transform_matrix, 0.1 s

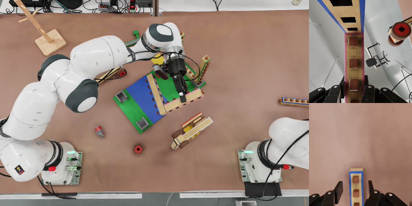R 284 -891 66, -1 -1 -100, -99 10 1, 51. L 188 -101 337, -98 -16 -8, 14 -40 -90, 32. Camera -87 15 1036, 35 1 -94, -1 -100 -1
right matrix: -0.103 -0.995 -0.014 0.284 -0.995 0.103 -0.008 -0.891 0.009 0.013 -1.000 0.066; gripper: 0.051
left matrix: -0.117 0.140 -0.983 0.188 0.901 -0.402 -0.164 -0.101 -0.419 -0.905 -0.080 0.337; gripper: 0.032

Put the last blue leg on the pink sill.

right matrix: -0.118 -0.993 -0.005 0.283 -0.993 0.118 -0.004 -0.892 0.004 0.004 -1.000 0.063; gripper: 0.052
left matrix: -0.141 0.104 -0.985 0.187 0.935 -0.313 -0.167 -0.108 -0.326 -0.944 -0.053 0.336; gripper: 0.000
